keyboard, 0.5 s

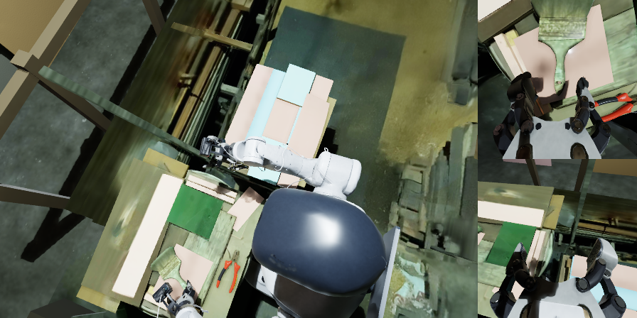R -139 1075 319, -82 56 15, 17 -2 99, 120. L -243 1219 -243, -33 88 33, 69 -1 73, 80. Camera 1296, 0 96 26, 100 0 0

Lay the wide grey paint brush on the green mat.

L> d10 f16 s2 k2 e1 l2 x1
